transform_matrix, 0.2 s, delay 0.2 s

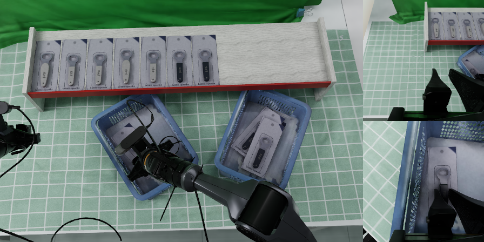R 296 108 17, 31 28 -91, 67 -74 0, 26. L 321 387 198, 55 -1 -83, 0 -100 1, 33. Camera 28 11 1024, 35 -1 -94, -2 -100 0
right matrix: 0.678 0.667 0.308 0.296 0.607 -0.745 0.277 0.108 0.414 -0.001 -0.910 0.017; gripper: 0.026
left matrix: 0.833 0.001 0.554 0.321 0.005 -1.000 -0.005 0.387 0.554 0.007 -0.833 0.198; gripper: 0.033

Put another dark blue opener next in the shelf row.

right matrix: 0.680 0.668 0.303 0.298 0.610 -0.744 0.271 0.106 0.407 0.000 -0.914 0.042; gripper: 0.011
left matrix: 0.833 0.001 0.554 0.320 0.005 -1.000 -0.005 0.387 0.554 0.007 -0.833 0.198; gripper: 0.034
